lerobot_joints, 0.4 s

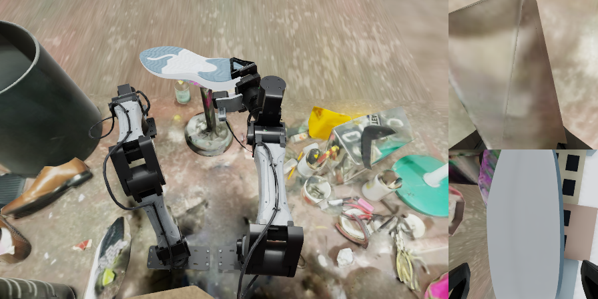R joints -3 76 69 -1 -27 -102, 432 -56 379, 90 42 -12, 4 18 98, 97. L joints 21 118 99 -63 1 6, 400 263 86, 14 3 -99, 25 -97 1, 36. Camera -109 -18 916, 49 -1 -87, 1 -100 2
{"right_j1.pos": -2.7, "right_j2.pos": 76.1, "right_j3.pos": 68.9, "right_j4.pos": -0.6, "right_j5.pos": -27.4, "right_j6.pos": -102.2, "right_grip.pos": 99, "left_j1.pos": 21.3, "left_j2.pos": 117.7, "left_j3.pos": 98.5, "left_j4.pos": -62.8, "left_j5.pos": 1.4, "left_j6.pos": 6.2, "left_grip.pos": 37}

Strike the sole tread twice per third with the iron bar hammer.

{"right_j1.pos": -2.7, "right_j2.pos": 76.2, "right_j3.pos": 69.1, "right_j4.pos": -0.1, "right_j5.pos": -27.5, "right_j6.pos": -101.8, "right_grip.pos": 100, "left_j1.pos": 19.3, "left_j2.pos": 121.4, "left_j3.pos": 90.4, "left_j4.pos": -60.6, "left_j5.pos": 0.1, "left_j6.pos": -0.1, "left_grip.pos": 0}
